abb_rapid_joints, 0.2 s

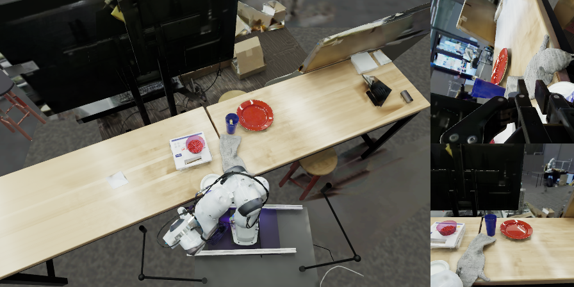R joints 63 -1 50 -145 -27 66 54, 56 193 155, 73 -66 -16, -34 -16 -93, 17. Camera -407 197 1686, 46 -1 -89, 0 -100 1
MoveAbsJ [63.0,-0.8,49.8,-144.6,-27.0,66.5,53.7], vmax, fine, tool0;
g_MoveTo 16.9;

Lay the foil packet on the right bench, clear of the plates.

MoveAbsJ [67.0,3.7,53.7,-142.8,-25.7,73.7,62.3], vmax, fine, tool0;
g_MoveTo 17.0;
